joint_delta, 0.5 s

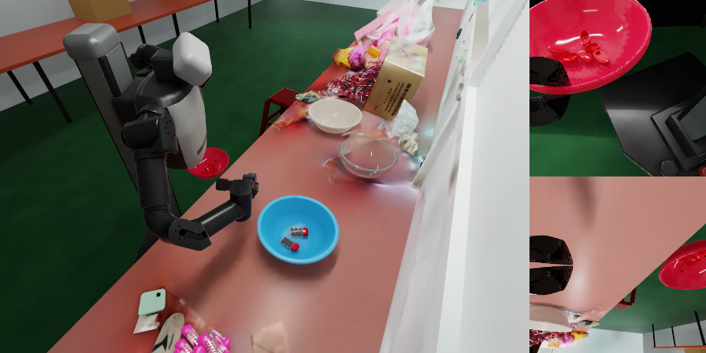R joints -19 -45 50 -109 56 -38 26, 285 40 101, 6 83 -56, 4 56 83, 0. L joints 89 32 6 -105 -82 -2 19, -99 332 -43, 47 -24 -85, -76 38 -52, 7. Camera 386 -888 1030, -4 71 -70, 100 5 0

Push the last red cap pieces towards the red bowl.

L771509694273577492486493
